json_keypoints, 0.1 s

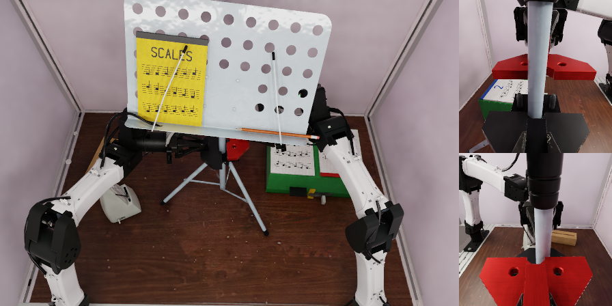R 409 -68 352, -9 97 -21, 100 9 -1, 16. L 408 65 311, 5 -99 -12, -100 -6 1, 16. Camera -123 -12 1113, 53 0 -85, 1 -100 1
{"right": {"points": [419.6, -185.0, 377.3, 391.2, -69.8, 351.9, 427.0, -66.6, 351.5]}, "left": {"points": [401.0, 184.0, 325.3, 389.6, 64.0, 311.0, 425.4, 66.0, 310.6]}}

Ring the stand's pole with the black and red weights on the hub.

{"right": {"points": [421.8, -178.6, 373.4, 405.9, -62.4, 345.9, 425.9, -61.5, 345.8]}, "left": {"points": [400.5, 180.9, 324.8, 397.3, 61.2, 311.8, 417.6, 62.4, 311.9]}}
